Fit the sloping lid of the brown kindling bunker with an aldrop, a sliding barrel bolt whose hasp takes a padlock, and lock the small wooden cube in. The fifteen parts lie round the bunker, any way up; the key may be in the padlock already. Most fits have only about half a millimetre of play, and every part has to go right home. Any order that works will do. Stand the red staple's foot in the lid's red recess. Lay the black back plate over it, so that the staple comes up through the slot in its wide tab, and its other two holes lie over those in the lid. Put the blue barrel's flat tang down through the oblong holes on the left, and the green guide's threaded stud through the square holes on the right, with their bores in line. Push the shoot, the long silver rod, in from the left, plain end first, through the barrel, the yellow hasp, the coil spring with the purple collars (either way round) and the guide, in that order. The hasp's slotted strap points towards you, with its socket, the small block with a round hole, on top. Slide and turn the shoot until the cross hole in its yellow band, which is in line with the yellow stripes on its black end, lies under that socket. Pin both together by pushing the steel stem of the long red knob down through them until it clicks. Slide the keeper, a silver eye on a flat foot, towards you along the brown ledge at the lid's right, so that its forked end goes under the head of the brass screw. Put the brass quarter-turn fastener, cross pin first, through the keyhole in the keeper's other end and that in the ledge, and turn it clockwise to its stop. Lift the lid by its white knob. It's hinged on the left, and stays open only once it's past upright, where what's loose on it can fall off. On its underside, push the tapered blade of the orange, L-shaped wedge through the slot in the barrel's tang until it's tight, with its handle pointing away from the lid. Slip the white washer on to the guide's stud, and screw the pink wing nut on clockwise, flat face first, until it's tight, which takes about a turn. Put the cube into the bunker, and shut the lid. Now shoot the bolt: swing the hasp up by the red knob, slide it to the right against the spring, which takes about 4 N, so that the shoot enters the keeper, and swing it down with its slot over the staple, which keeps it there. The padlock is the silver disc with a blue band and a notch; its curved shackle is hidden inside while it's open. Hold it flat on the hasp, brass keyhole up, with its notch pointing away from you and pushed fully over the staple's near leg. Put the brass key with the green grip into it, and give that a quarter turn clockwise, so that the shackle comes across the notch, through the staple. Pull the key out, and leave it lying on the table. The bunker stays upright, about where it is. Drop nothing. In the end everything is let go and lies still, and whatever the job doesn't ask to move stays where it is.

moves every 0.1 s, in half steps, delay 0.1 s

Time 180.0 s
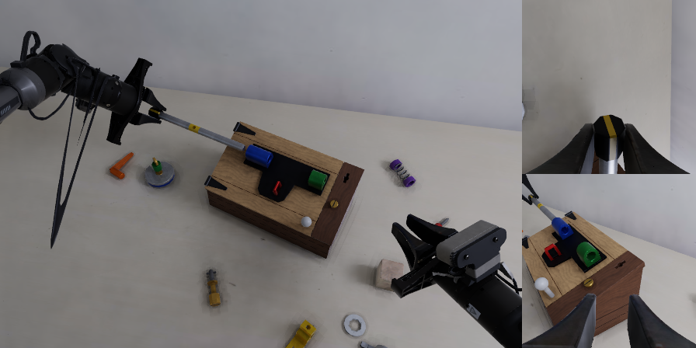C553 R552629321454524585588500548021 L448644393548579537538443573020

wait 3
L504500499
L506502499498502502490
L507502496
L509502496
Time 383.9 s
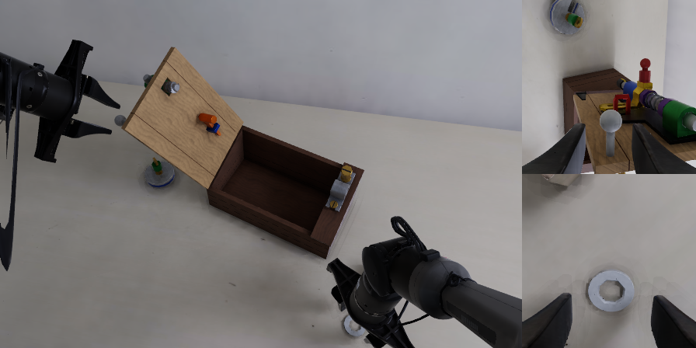C553 R539668296499600501556501417053 L442607355544580541531444577033

R499532504
R498520502
R500510502
R500502502500504502460
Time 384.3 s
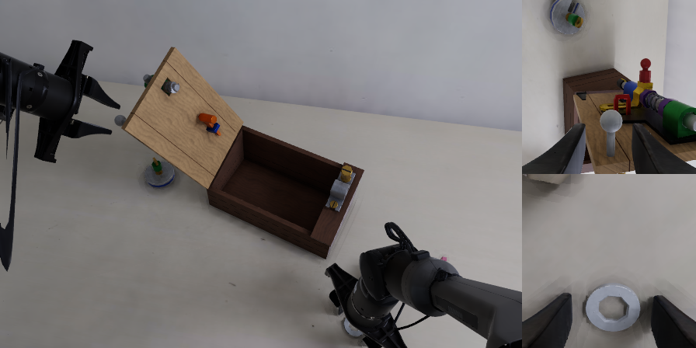C553 R539671296498600500556501417053 L442607355544580541531444577033

R500502502500504502460
R500502502500504502461
R500502502500506502467
R500502502500504502467
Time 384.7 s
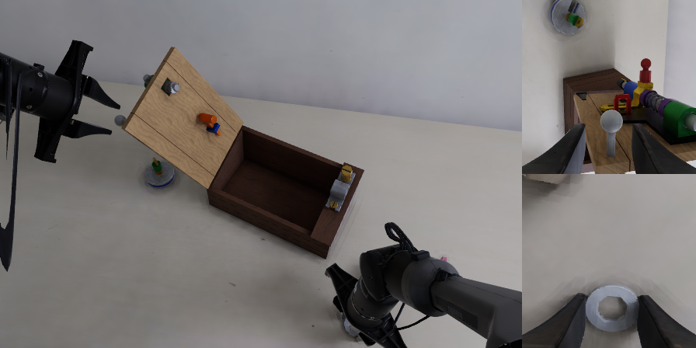C553 R539671296498600500556501417034 L442607354544580541531444577033

R500502502500504502467
hold
hold
hold
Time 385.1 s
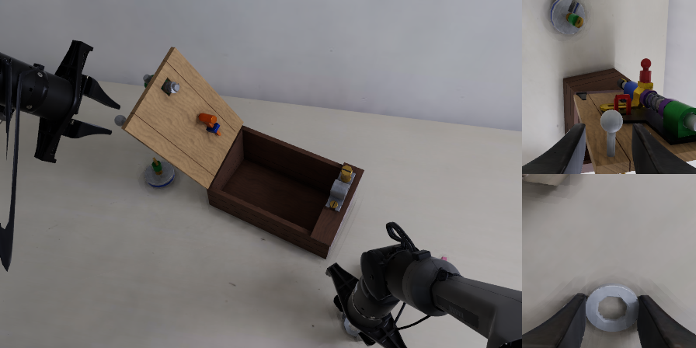C553 R539671296498600501555502417034 L442607354544580541531444577033

hold
R498470502
R498440502
R459418539509492514490
R423408578518482529490
R390408607529472541490
R378408618536466543490
